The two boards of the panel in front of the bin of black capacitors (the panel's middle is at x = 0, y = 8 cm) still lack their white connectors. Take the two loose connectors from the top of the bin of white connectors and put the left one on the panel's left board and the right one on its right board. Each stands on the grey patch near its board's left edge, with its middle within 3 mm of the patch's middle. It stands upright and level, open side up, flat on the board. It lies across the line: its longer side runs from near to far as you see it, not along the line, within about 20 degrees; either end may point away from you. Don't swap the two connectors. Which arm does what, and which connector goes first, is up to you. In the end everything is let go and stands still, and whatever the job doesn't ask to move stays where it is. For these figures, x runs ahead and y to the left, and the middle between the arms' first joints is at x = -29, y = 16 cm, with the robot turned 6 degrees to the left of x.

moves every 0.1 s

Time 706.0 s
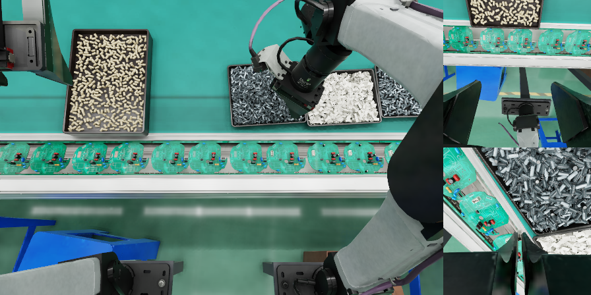C565 R540618326477597505549507587004 L436561305499590544600501501087

R461487497509535500500
R462487497509535500500
R462488497509535500500
R461488497510535500500
R461489498510535501500
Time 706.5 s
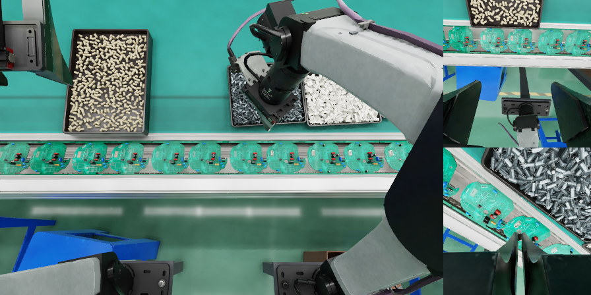C565 R524619320482598512576507564004 L436561305499590544600501501087

R462491498510535501500
R463494499510536501500
R467502501511535501500
R473507503511533502500
R481505507511528502500
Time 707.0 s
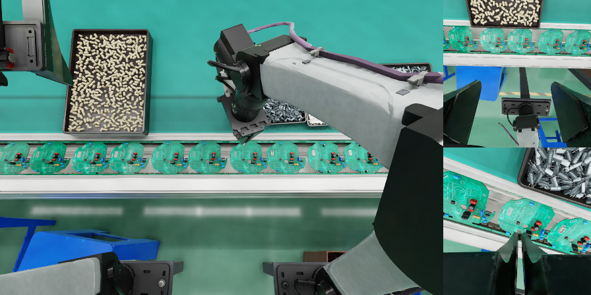C565 R511624313489598517594505535004 L436561305499590544600501501087

R488504513511525502500
R492505516511521502500
R494507514510518501500
R495508512509516500500
R494506512509513500500
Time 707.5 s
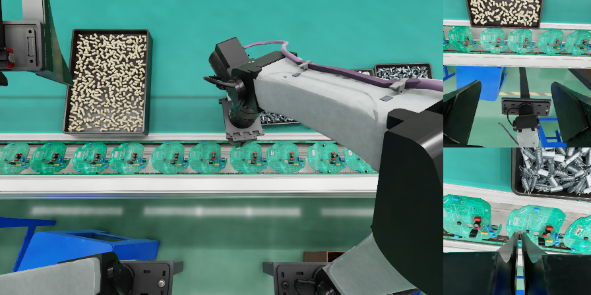C565 R510628314492597522599505514004 L436561305499590544600501501087

R495505512508510500500
R496505512507509500500
R497506511507509499500
R498507511507510499500
R498507510507509499500
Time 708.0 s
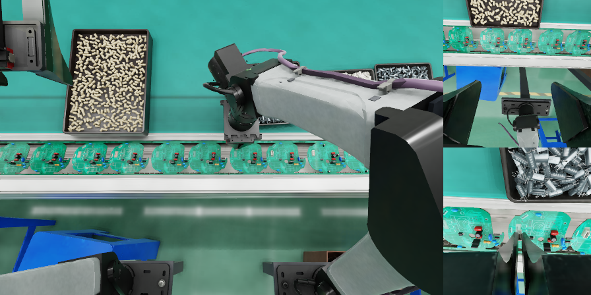C565 R509631314494597524600505505004 L436561305499590544600501501087

R497504510507507499500
R497500510507505499500
R497498510507503499500
R497498510506503498500
R498498509506502498500
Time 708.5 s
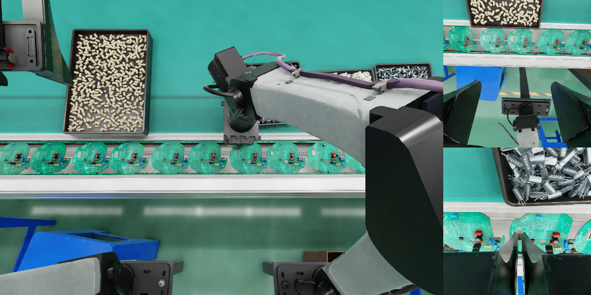C565 R509632315494597525600506501004 L436561305499590544600501501087

R498498509506502498500
R498497509506502498500
R498497510506502498500
R498497509506502498500
R498497509506502498500
R498497509506502498500
R498497509506502499500
R498497509506502499500
R497497509506502499500
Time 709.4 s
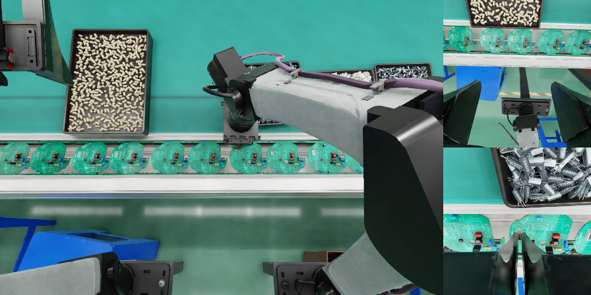C565 R509632315495597525600505501004 L436561305499590544600501501087

R498497508505501499500
R498497507505501499500
R498497507505501499500
R498497507505501499500
R498497507505501499500
R498497507505501499500
R498497507505501500500
R498497507505501500500
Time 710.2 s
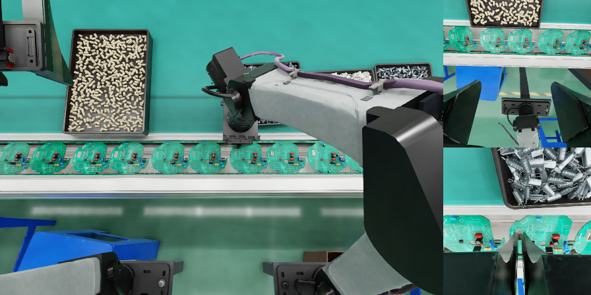C565 R509632315495596526600504501004 L436561305499590544600501501087

R498497507504501500500
R498497506504501499500
R498498506504501499500
R498500503503501499500
R498501500502500499500
R498503498501499499500
R499504497
R499504496499499499500
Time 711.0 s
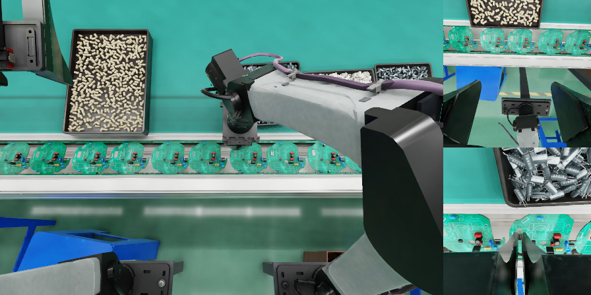C565 R509633314496597526600504501004 L436561305499590544600501501087

R498505495
R497504495499498499500
R497502496
R497501497
R498501498
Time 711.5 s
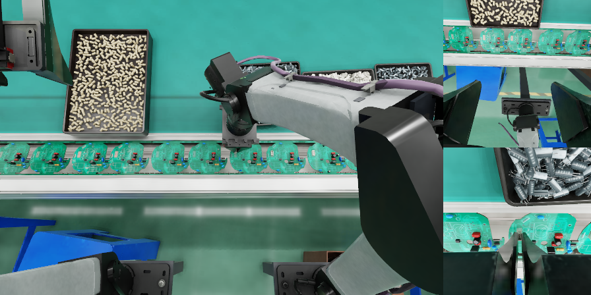C565 R509634313496597524600503502004 L436561305499590544600501501087

R498500499
R498500499
R498500498
R498500499
R498500499
R498500499
R498500499
R498500499
R498500499
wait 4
R501501499
R501502499
R501503498499500500500
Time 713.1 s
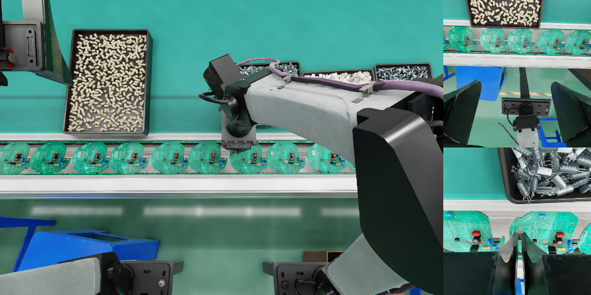C565 R509634313496597524600503503004 L436561305499590544600501501087

R500503500
R500504500499500500500
R500505500
R500505500499500499500
R500504500
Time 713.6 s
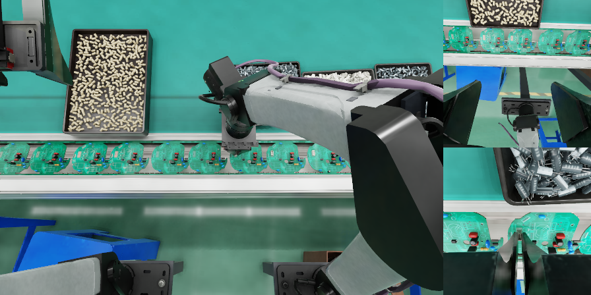C565 R509636312497597523600502503004 L436561305499590544600501501087

R500504500
R501505499499500499500
R501506499
R500500500500500500500
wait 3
R500500500500500500515
R500500500500500500515
R500499500500500500512
hold
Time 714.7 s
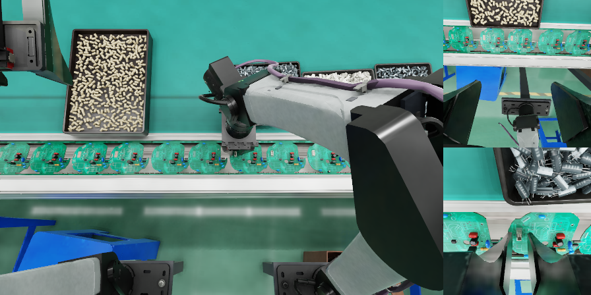C565 R509636312497597523600502503018 L436561305499590544600501501087

R500499501
R499498501
R498492503503500502500
R497485505505500503500
R497476505505500503500
R497466505504500503500
R497457506505500503500
R496451506505500503500
R497450505504500503500
R498451503503500502500
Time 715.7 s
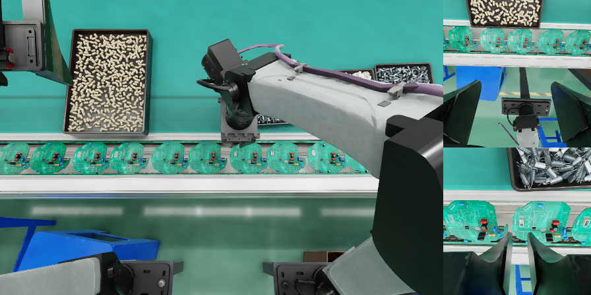C565 R508626313496597525600504503018 L436561305499590544600501501087

R499457501
R500461500
R501470499
R500476500503500502500
R500480501503500502500
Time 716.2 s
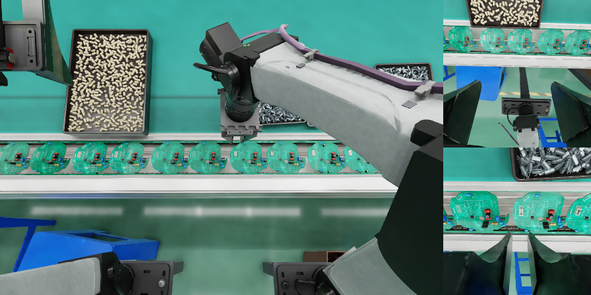C565 R508620313497597523600503503018 L436561305499590544600501501087

R498480502504500502500
R498480503504500503500
R497480504505500503500
R497480505505500503500
R497480505505500503500
R498480505505500503500
R497480505505500503500
R497480505505500503500
R497480505505500503500
R497480505505500503500
R497480505505500503500
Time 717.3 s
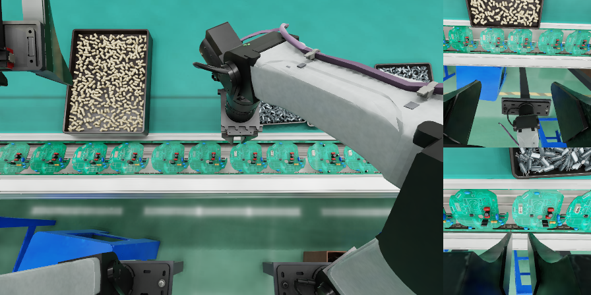C565 R508619313497597523600503503018 L436561305499590544600501501087

R498482505505500503500
R499488503503500502500
R500496501
hold
hold
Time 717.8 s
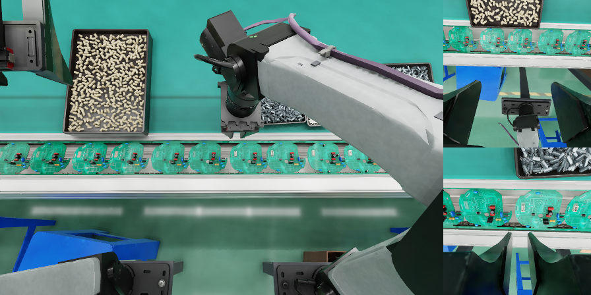C565 R508614313495596527600505503018 L436561305499590544600501501087

hold
hold
hold
hold
hold
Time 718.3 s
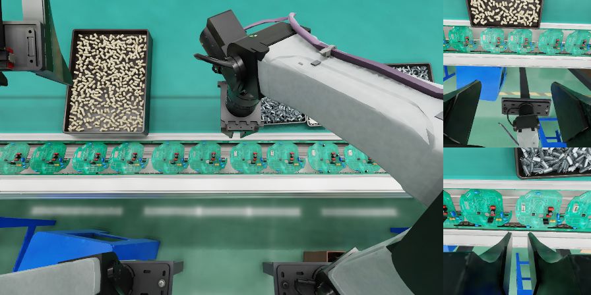C565 R508614314494596527600505503018 L436561305499590544600501501087

hold
hold
hold
hold
hold
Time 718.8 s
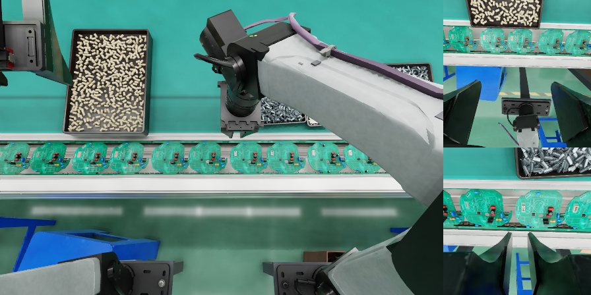C565 R508614314494596527600505503018 L436561305499590544600501501087

done
